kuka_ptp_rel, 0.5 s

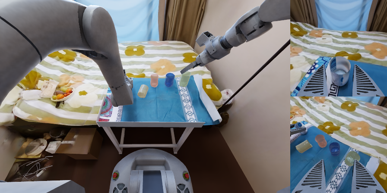R joints 65 -63 -124 -101 97 -44 2, 624 -222 201, 43 30 -85, 57 -82 0, 88. L joints -49 -14 173 -98 160 -61 8, 689 188 58, 84 18 -51, 21 -98 0, 86. Base. Head 0 51. Camera 47 25 631, 65 1 -76, 1 -100 -1

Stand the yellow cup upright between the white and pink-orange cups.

R: PTP_REL {A1 -1.31, A2 1.99, A3 0.89, A4 0.82, A5 5.86, A6 -0.26, A7 -3.98}
R: GRIP(88.3)
L: PTP_REL {A1 -4.01, A2 0.00, A3 -1.91, A4 -6.61, A5 -0.57, A6 -2.51, A7 -0.23}
L: GRIP(87.5)
